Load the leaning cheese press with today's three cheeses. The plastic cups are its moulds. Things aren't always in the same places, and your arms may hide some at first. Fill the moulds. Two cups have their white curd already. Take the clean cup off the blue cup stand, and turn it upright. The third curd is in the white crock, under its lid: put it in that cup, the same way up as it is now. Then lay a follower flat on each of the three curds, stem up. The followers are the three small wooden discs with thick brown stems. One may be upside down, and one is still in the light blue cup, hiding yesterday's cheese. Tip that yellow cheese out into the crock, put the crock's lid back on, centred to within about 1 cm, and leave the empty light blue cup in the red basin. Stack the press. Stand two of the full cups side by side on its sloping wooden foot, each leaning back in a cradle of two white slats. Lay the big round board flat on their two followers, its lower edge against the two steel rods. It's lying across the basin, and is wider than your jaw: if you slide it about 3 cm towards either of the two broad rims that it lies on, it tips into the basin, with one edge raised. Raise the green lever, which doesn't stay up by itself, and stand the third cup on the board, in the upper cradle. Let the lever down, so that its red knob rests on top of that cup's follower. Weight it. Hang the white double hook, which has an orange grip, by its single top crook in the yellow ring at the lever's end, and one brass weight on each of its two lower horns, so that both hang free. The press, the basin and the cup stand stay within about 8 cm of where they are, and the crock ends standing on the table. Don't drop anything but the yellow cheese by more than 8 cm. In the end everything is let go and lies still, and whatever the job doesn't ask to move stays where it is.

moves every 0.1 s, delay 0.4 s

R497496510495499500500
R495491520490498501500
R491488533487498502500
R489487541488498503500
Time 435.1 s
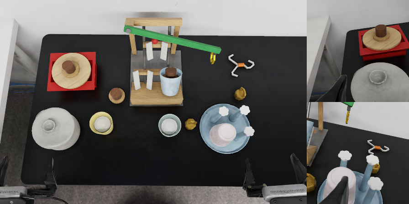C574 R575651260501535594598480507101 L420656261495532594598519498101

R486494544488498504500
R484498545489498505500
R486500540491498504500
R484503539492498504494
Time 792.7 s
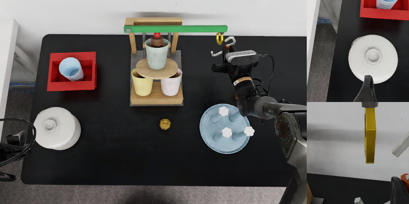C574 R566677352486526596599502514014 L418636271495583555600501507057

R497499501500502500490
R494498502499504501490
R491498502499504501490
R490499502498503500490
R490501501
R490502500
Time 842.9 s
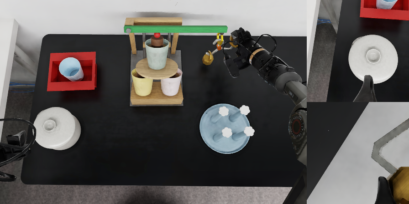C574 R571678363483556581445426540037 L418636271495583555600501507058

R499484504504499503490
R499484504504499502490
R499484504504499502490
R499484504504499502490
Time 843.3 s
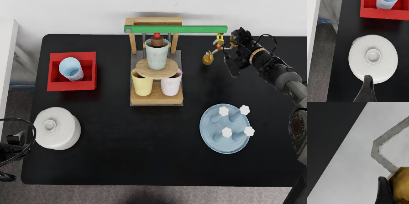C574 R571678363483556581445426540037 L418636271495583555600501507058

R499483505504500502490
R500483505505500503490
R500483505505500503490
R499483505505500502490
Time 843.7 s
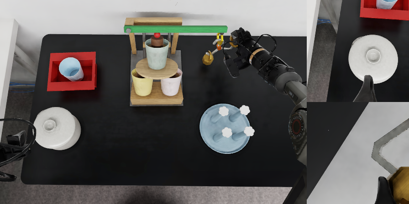C574 R571678363483556581445426540037 L418636271495583555600501507058

R499484504504499502490
R499484504504499502490
R499484504504499502490
R499484504504499502490
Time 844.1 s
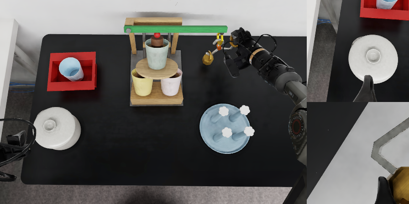C574 R571678363483556581446426540037 L418636271495583555600501507058

R499484504504500503490
R499484504504500503490
R500488504504500502490
R501491505505500502490
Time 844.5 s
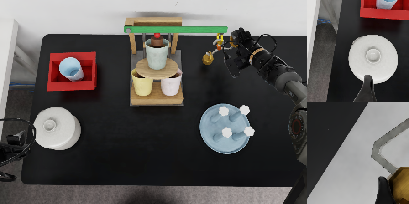C574 R571678363483556581445426540037 L418636271495583555600501507058

R501494505505500502490
R501496504505500502490
R500495504505499503490
R500494503505499503490
R500493503505500503490
R500492503505500502490
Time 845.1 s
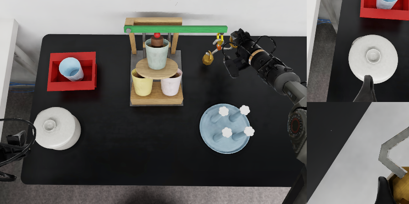C574 R571680363484556581445426540037 L418636271495583555600501507058

R500491504505500502490
R498491504505499502490
R497490504505499503490
R497491503504499503490
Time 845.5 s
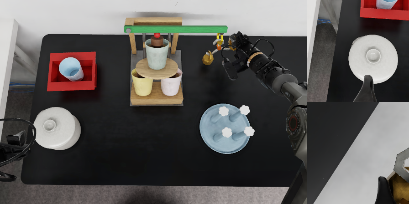C574 R571683363483556581445426539037 L418636271495583555600501507058

R497491503504500503490
R497491503505500502490
R497491504505499502490
R496491504505499502490
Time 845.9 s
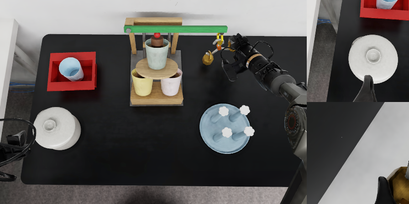C574 R571685363484556581445426539037 L418636271495583555600501507058

R496490504504500504490
R496491505503500505490
R496492506502501509490
R496493507500502511490
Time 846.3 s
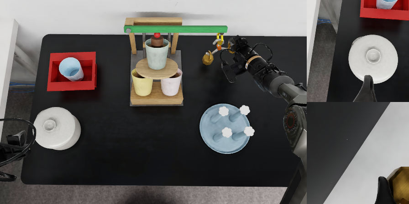C574 R572687362484556581445426540037 L418636271495583555600501507058

R495493508499502513490
R497493509499503513490
R499494509498504514490
R501494508498504514490
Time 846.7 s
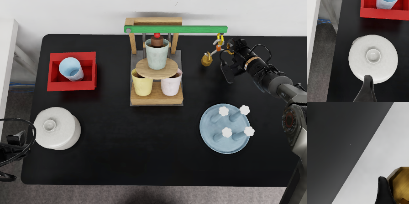C574 R571690362483557581450425542037 L418636271495583555600501507058

R501495507497505515490
R501496506496505515490
R498497504494505518490
R496498502493505520490
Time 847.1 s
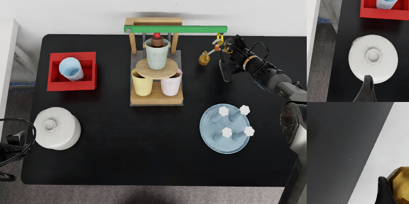C574 R570691364479558579460422547037 L418636271495583555600501507058

R494498500492506521490
R493498499491507522490
R493499499491507523490
R492499498491507523490
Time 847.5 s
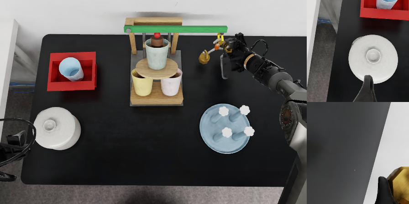C574 R569693365474560576478420556037 L418636271495583555600501507058

R492498498491507523490
R492499498491507523490
R492499498491506523490
R492499498491506523490
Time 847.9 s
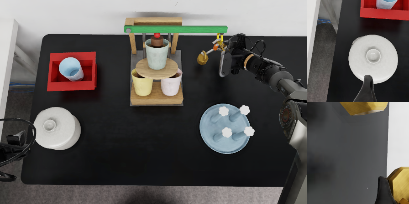C574 R567695364466561571500424566037 L418636271495583555600501507058

R492499498490506523490
R492500497490506522490
R495498498493504516490
R495499498495504513490
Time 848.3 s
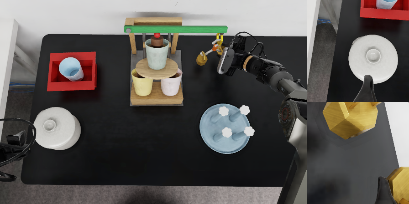C574 R565698363457560568523435572037 L418636271495583555600501507058

R496500499495504513490
R497500499495503512490
R498502499496503510490
R500504499497502507490
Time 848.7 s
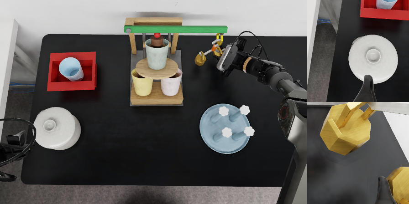C574 R563699362450557565540449576037 L418636271495583555600501507058

R501505499498501504490
R502505499499501503490
R503504499
R504504498
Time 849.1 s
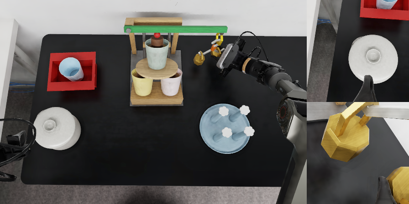C574 R561700362446555564548457577037 L418636271495583555600501507058

R504504498
R504504498
R504504498
R504504498
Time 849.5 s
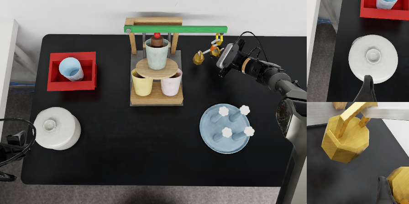C574 R561700363445553564549459577037 L418636271495583555600501507058

R504504498
R504504498
R503504498
R502504498
R501504498
R501504498
R501504498
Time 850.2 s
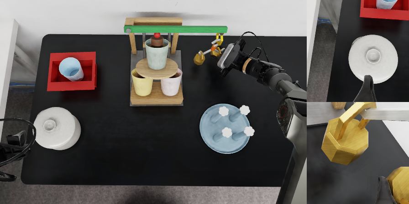C574 R561700363444553564550459576037 L418636271495583555600501507058

R501504498
R501504498
R501504499
R501503499
R501504499
R501504499
R501503499
R501503499
R501503499
R501503499
R501503499
R501503499499500499516
R501503499499500500516
R501502499499500500511
R500495501
R500491503
R499490503
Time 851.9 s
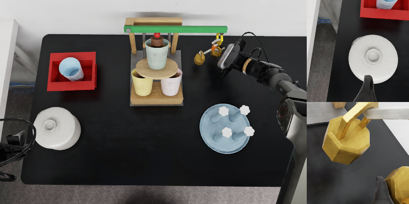C574 R561701362444553564550460577045 L418636271495583555600501507058

R499490503
R499490503
R507482494
R516475484
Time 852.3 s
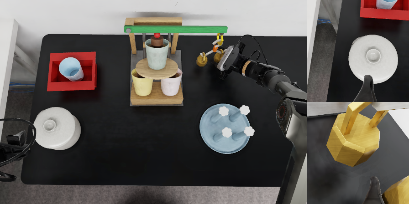C574 R562703361445554563550461577051 L418636271495583555600501507058

R522466477501502500500
R523459474501504500500
R517454474499509501500
R512452474498513502500
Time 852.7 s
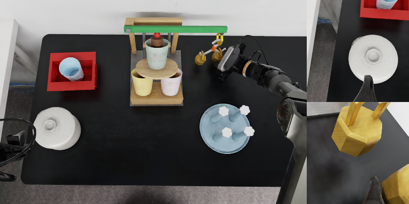C574 R563703360445555563551462577051 L418636271495583555600501507058

R506452475497518501500
R503453475495521501500
R498454471495522501506
R491455468495522501506
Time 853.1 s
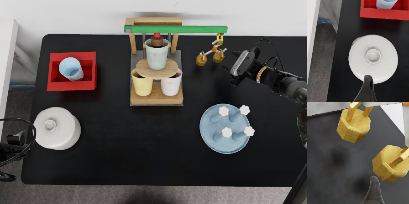C574 R571693350450558565556465575051 L418636271495583555600501507058

R489456462496523500505
R489456457496523500500
R492457452496524500500
R494458448497523500500
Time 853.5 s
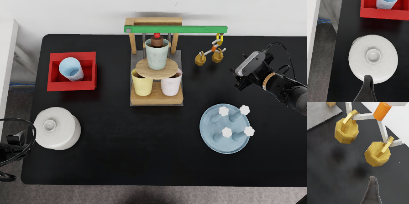C574 R574681341464562570570469564053 L418636271495583555600501507058

R498464451497521501500
R501470456498518502500
R502473460498516502500
R501481474499510502500
